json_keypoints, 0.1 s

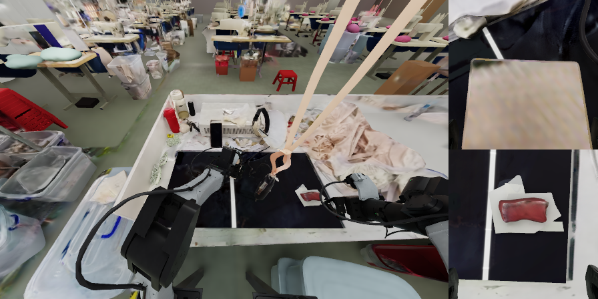R 296 -390 170, 45 2 -89, 12 -99 4, 98. L 500 -12 54, 62 -29 -73, -42 -91 0, 98. Camera 144 22 629, 63 2 -78, 5 -100 1
{"right": {"points": [242.0, -392.9, 276.9, 289.2, -331.7, 167.9, 303.7, -448.5, 172.2]}, "left": {"points": [426.2, 22.4, 141.8, 475.8, -65.3, 54.0, 524.9, 41.5, 53.7]}}

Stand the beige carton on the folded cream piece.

{"right": {"points": [241.9, -392.8, 276.9, 289.2, -331.4, 167.9, 303.7, -448.6, 172.2]}, "left": {"points": [416.8, 45.9, 210.3, 467.1, -42.6, 123.5, 516.7, 64.7, 123.3]}}
